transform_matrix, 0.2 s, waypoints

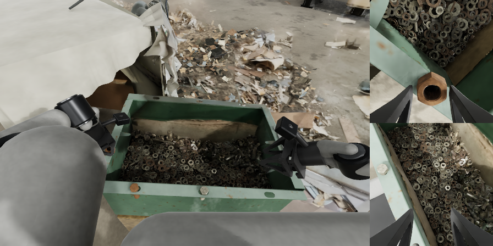R 352 -166 340, 35 65 -67, 88 -48 0, 42. L 433 327 266, 7 -9 -99, -77 -64 0, 41. Base. Camera 63 58 779, 69 1 -72, 0 -100 -1
right matrix: 0.319 0.880 0.352 0.352 0.590 -0.475 0.653 -0.166 0.741 -0.001 -0.671 0.340; gripper: 0.042
left matrix: 0.634 -0.770 0.070 0.433 -0.765 -0.638 -0.087 0.327 0.112 0.002 -0.994 0.266; gripper: 0.041
base: 0.000 0.000 0.000

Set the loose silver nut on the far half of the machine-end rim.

right matrix: 0.318 0.880 0.353 0.352 0.591 -0.475 0.652 -0.166 0.741 0.001 -0.671 0.340; gripper: 0.044
left matrix: 0.638 -0.767 0.072 0.433 -0.762 -0.642 -0.086 0.326 0.112 0.000 -0.994 0.268; gripper: 0.045
